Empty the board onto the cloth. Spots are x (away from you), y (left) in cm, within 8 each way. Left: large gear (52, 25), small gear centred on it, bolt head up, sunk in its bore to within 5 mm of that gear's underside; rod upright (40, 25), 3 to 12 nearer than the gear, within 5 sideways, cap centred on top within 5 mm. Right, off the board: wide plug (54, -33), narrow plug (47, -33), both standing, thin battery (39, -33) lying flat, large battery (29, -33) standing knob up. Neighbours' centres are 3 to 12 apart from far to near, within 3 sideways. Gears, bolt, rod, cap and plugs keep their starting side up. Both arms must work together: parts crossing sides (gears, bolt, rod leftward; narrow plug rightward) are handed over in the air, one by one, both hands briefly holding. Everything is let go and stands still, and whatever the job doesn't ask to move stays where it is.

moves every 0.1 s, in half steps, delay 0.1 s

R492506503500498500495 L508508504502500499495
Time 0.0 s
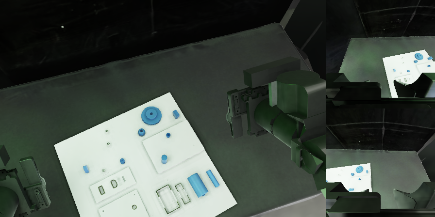C565 R548641313476566571595499532074 L431645272479570568596501528074

R485514506500498500495 L516516508504500499495
R466534515500494500493 L533540518509496499493
R448558520498492501493 L546568523512492499493
R428594530494488499493 L561596533514488499495
R415620537492488499493 L566606543522482499493
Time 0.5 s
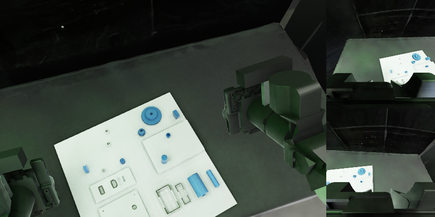C565 R542642315472563572593500536059 L438651275480567572596500527059

R410628543494488499493 L562600551526478498493
R407624545498488501493 L553590556532476499493
R417610546501490502495 L534568554530476500493
R421600545504492502493 L523556545527478500493
R439582535504494502493 L512536533522482499495
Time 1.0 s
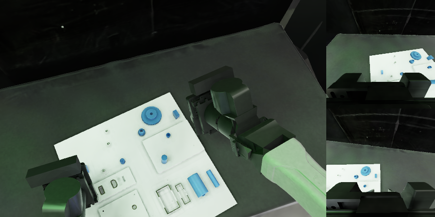C565 R525665322466567566589501546043 L452671281476560577595498531039

R452570525504496502495 L506524525517484500493
R467554516501498502496 L501518514510488500493
R477546509500498500495 L498518504504492499506
R488540501 L495522494500494500493
R495534496 L495526489496494501500
